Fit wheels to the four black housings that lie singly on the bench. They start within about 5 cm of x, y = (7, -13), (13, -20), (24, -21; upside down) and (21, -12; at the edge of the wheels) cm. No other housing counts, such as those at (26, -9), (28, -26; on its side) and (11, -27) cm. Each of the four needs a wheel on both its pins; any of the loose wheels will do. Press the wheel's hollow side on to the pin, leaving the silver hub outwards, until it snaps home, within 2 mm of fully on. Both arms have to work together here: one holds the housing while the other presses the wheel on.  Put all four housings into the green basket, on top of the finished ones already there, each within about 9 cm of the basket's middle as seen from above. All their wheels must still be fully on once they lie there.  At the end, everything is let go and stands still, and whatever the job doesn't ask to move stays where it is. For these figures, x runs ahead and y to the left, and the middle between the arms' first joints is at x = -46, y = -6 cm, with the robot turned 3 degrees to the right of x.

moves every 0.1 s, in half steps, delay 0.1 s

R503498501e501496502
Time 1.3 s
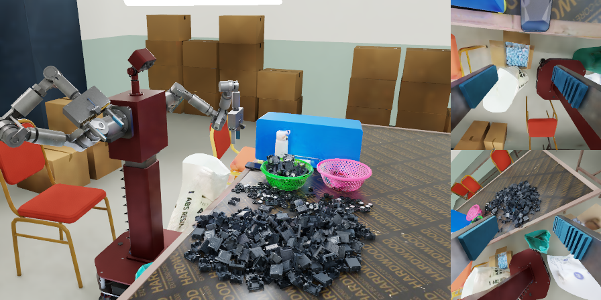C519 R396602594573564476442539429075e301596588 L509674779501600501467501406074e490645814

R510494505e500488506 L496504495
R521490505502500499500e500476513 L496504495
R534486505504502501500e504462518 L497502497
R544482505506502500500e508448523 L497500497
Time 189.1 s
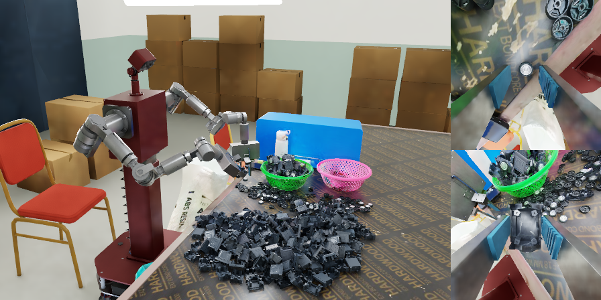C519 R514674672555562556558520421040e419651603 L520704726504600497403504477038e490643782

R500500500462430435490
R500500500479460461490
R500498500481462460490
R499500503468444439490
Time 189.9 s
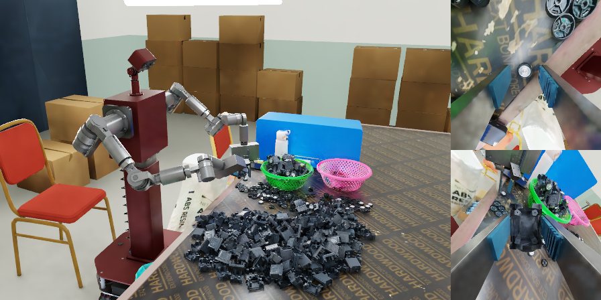C519 R514674672551549571582448476040e416655601 L520704726504600497403503477038e489645782

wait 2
L501502502
L501502502
L500508500
L500512500
L501512502
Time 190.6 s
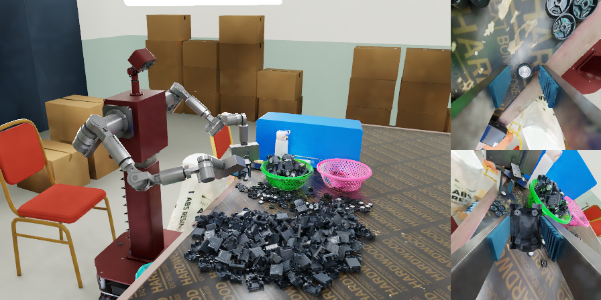C519 R514674672551549571582448476040e416655602 L520705725504600497403503477038e489645782

L503514501
L502512499
L500508500
L500504500
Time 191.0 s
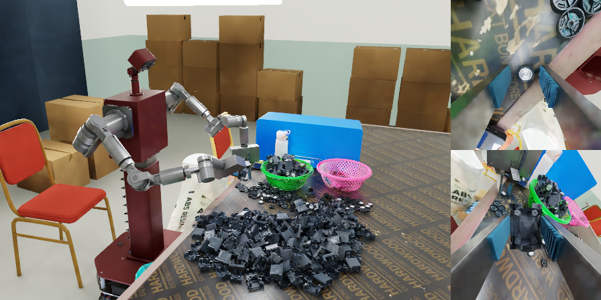C519 R514674672551549571582448476040e416655602 L520708726504600497403503477038e488646782

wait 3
L500502500
L498504501
hold
L501504502
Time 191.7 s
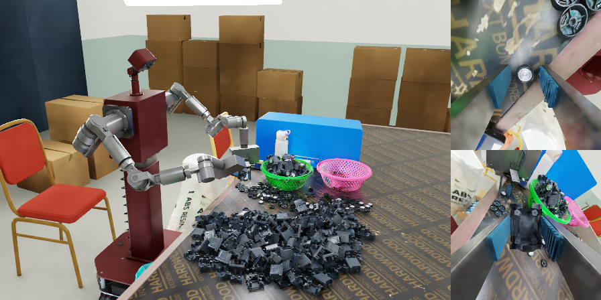C519 R514674672551549571582448476040e416655602 L520708726504600497403503477038e488647782

hold
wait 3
L500500500500500500462
L500500500500500500462
L500500500500500500478
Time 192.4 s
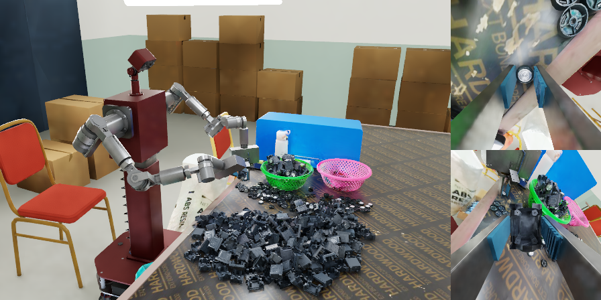C519 R514674672551549571582448476040e416655602 L520708726504600497403503477023e488647782

L500500500500500500478
L500500500500500500478
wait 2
L500492500
L500484500
L499466492494506500490
L496450484489510500490
L494438460470524494490
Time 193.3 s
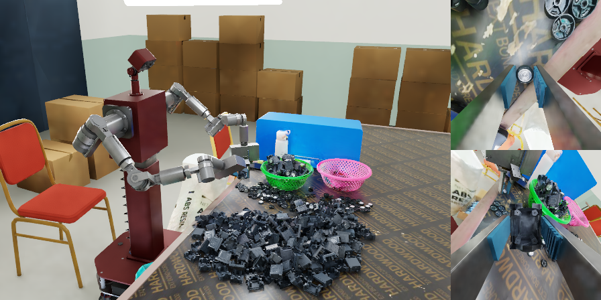C519 R514674672551549571582448476040e416655602 L520702724504600493402503481023e489646785

L492432435454538489490
L489430421443544484490
L486426414437548478490
L485426412436546474490
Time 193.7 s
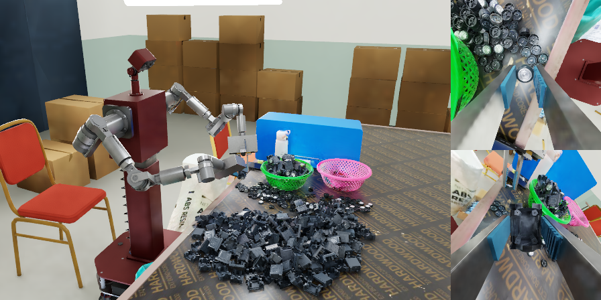C519 R514674672551549571582448476040e416655602 L518689710507590457401512508023e489650792

L486428414437544472490
L487432416440538469490
L488438419442532470490
L492466435461520480490
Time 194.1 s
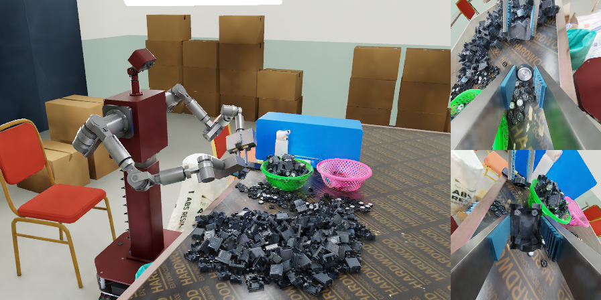C519 R514674672551549571582448476040e416655602 L515672689503555416416548528023e483660798

L493488445478510491490
L498500465492504495490
L499506479
L498504490
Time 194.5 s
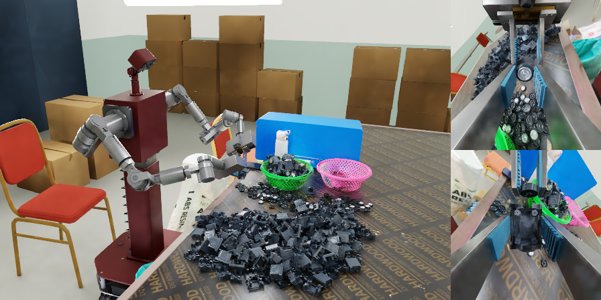C519 R514674672551549571582448476040e416655602 L515671680502546411420554526023e480664795

hold
hold
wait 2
L499500498499502503490
L498502494
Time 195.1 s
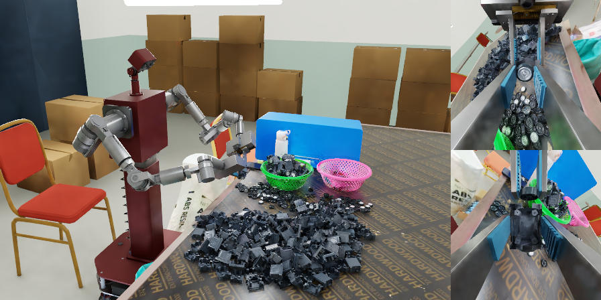C519 R514674672551549571582448476040e416655602 L514672680501547412420553527023e480664794

L498504490499500503490
L499508485
L500510483
L500510483
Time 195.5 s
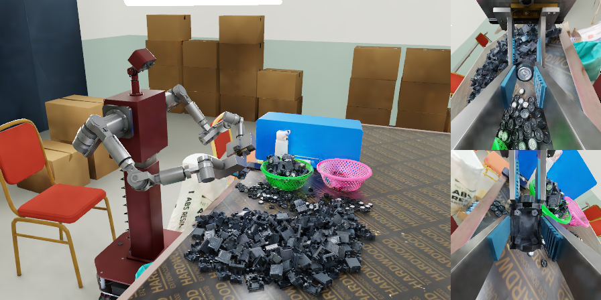C519 R514675672551549571582448476040e416655602 L514673677501546411419552526023e480664793

L498508484
L499504492
hold
L499498503
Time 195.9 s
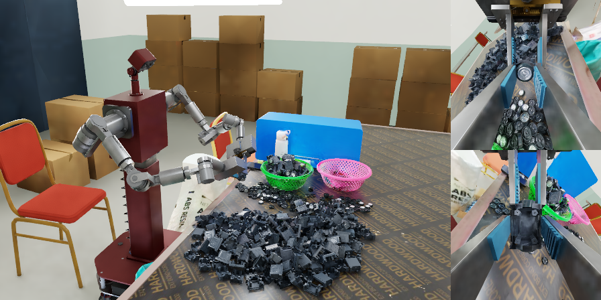C519 R514676671552549570582448476040e415655601 L515675675501546411419552526023e480664791

L499498504
hold
hold
hold
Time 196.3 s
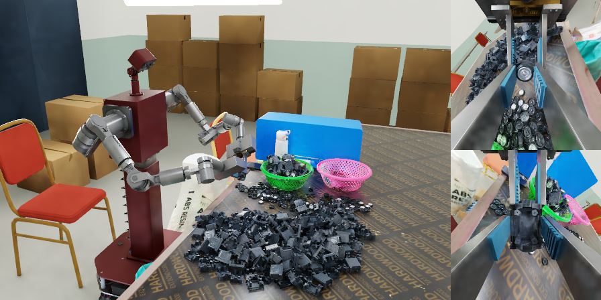C519 R514676671552549570582448476040e415655601 L514674676501546411419552526023e480664791

hold
R500500500500500500527
R500500500500500500527
R500500500500500500520
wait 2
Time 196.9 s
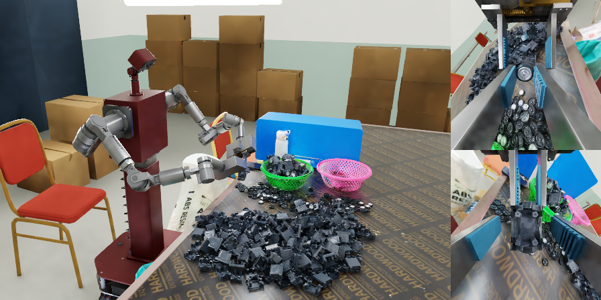C519 R514675671551549571582448476066e415655601 L514674676501546411419552526023e480664791

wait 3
R496496495
R491492488
R484484478
R479480471
R485486476
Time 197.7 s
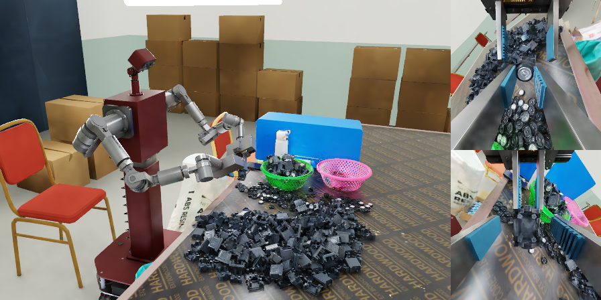C519 R511671669551548571582448476066e414655599 L514674676501546411419552526023e480664791

R489490483
R495494491 L510494505
L520488508
L540474516
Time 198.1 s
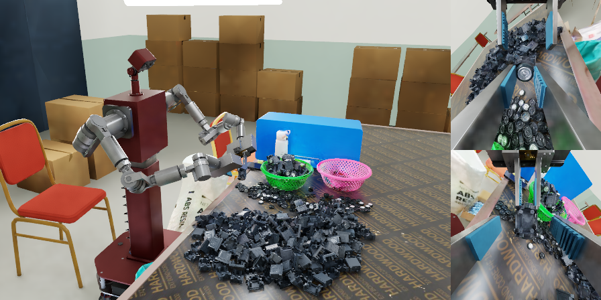C519 R510670666551548571582448476066e413654596 L515673676500546411419552526023e481662791

L559464523
L572462529503492508490
L575468532507484514490
L586480537515464524490
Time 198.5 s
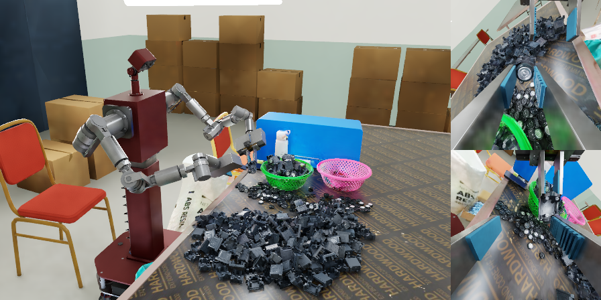C519 R510670666551548571582448476066e413654596 L528667681502548412416548524023e486654791

L592490537520448533490
L597496539519438536490
L598498541517434536490
L598500541513430531490
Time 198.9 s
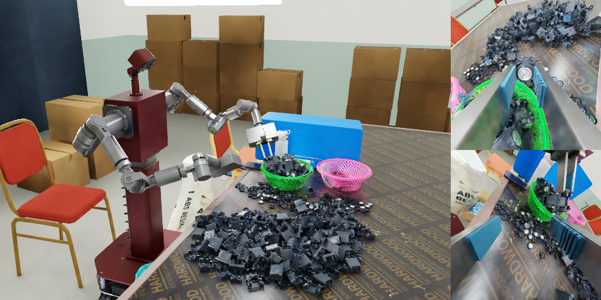C519 R510670666551548571582448476066e412654596 L548665690522562424403522490023e490644788

L595496540510428528490
L591498540506430523490
L588496538502430518490
L562498524502452510490
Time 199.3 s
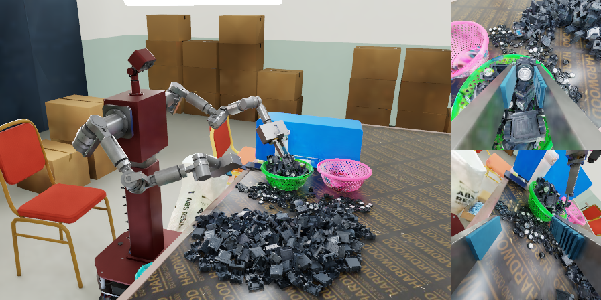C519 R510670666551548571582448476066e412654596 L571666700545574450424502435023e491633779

L540498516500470506490
L519496506499484503490
L504496501
hold
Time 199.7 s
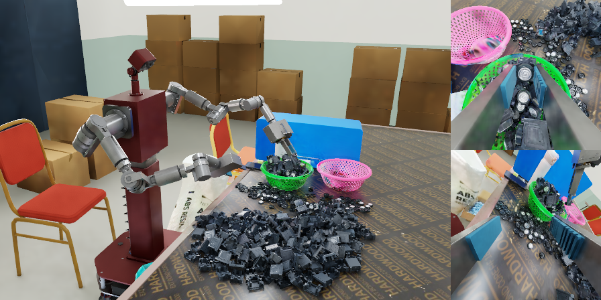C519 R510670666551548571582448476066e412654596 L576665702550575456434501425023e491627775

hold
hold
L500506500
L500514500
L498528501
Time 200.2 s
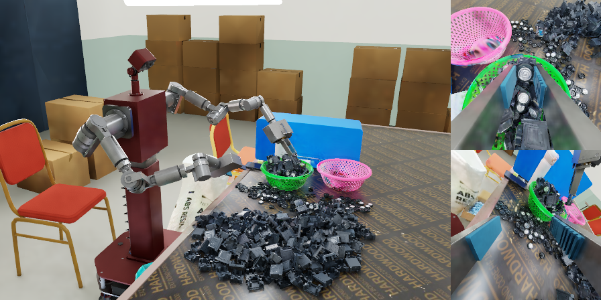C519 R510670666551548571582448476066e412654596 L576666702550574456433501425023e491628775

L500538500
L500532500
L500520500
L500510500500500500514
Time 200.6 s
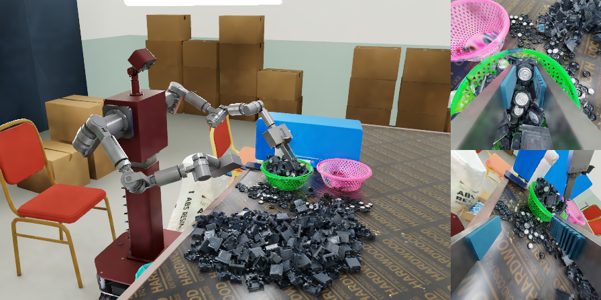C519 R510670666551548571582448476066e412654596 L576672702550574456433501425023e490632775

L500502500500500500514
L500500500500500500510
hold
hold
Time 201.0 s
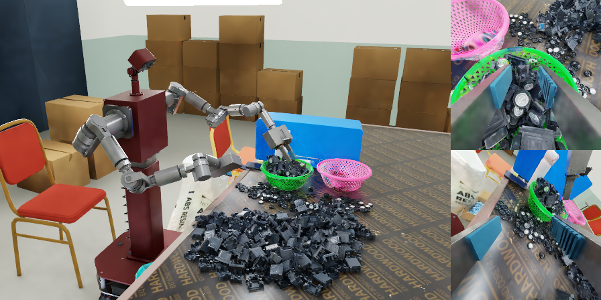C519 R510670666551548571582448476066e412654596 L576672702550574456433501425036e490632775

hold
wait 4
L495494504
L492486507
L478476516500502500500
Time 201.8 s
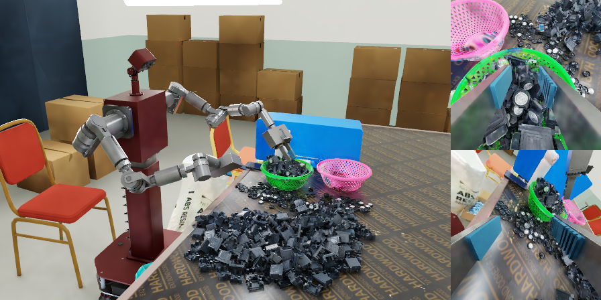C519 R510670666551548571582448476066e412654596 L575671702550574456433501425036e491634778

L465468521500506500500
L440480528499512498500
L416490532497516499500
L404498535495518498500
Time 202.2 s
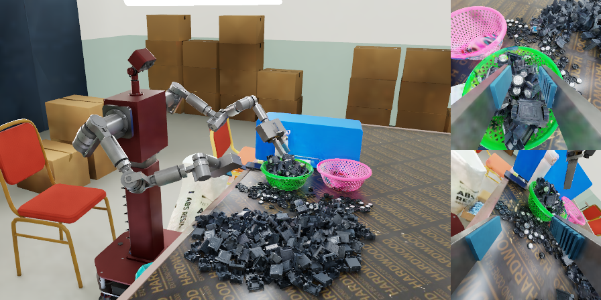C519 R510670666551548571582448476066e412654596 L562665708548573451428501431036e490642786

L396504537495520498500
L395506538497522497500
L396502537496520495500
L400504536495520498500
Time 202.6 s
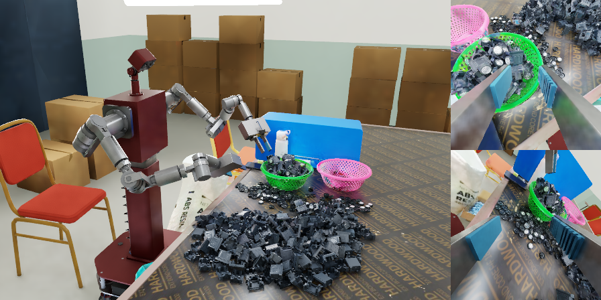C519 R510670666551548571582448476066e412654596 L542665714542570442419501442036e487654798

L403504533495520498500
L430504525497514497500
L456504514497508499500
L479502507
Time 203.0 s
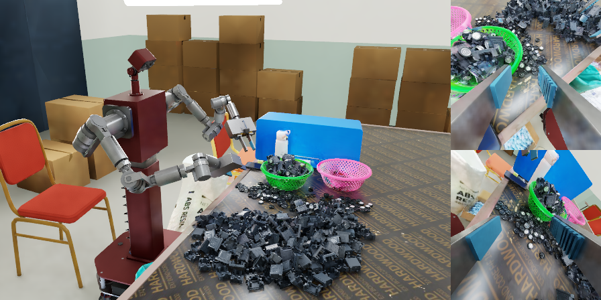C519 R510670666551548571582448476066e412654596 L524666720536567435412501452036e482662808

L497502503
hold
hold
hold
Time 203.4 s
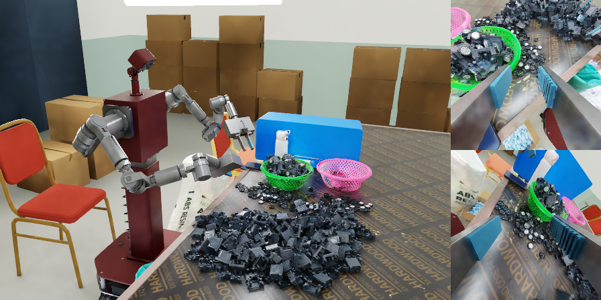C519 R510670666551548571582448476066e412654596 L524666721536567435412501453036e481662809

hold
hold
hold
hold
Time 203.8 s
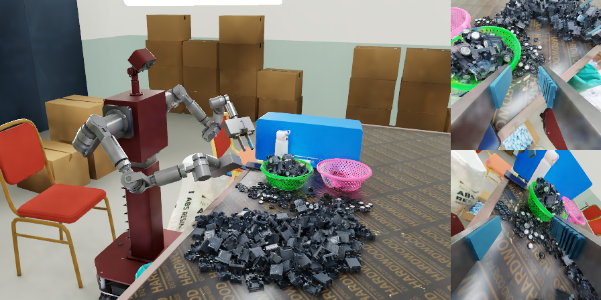C519 R510670666551548571582448476066e412654596 L524666721536567435412501453036e481662809

hold
hold
hold
hold
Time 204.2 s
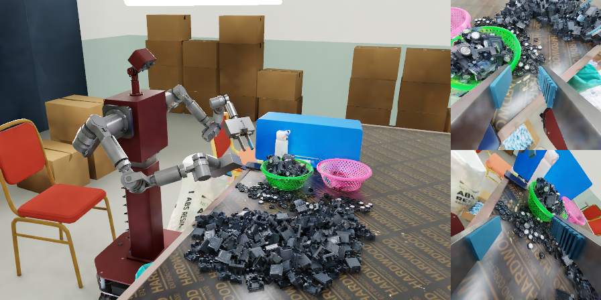C519 R510670666551548571582448476066e412654596 L524666721536567435412501453036e481662809

hold
hold
hold
hold
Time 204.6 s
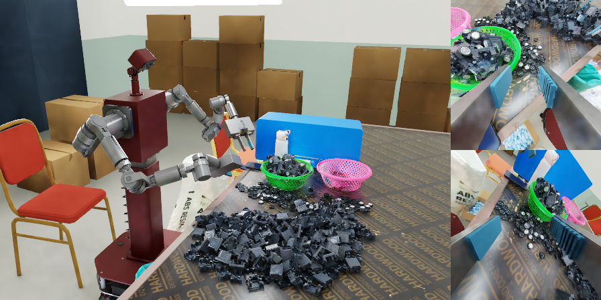C519 R510670666551548571582448476066e412654596 L524666721536567435412501452036e481662809

done
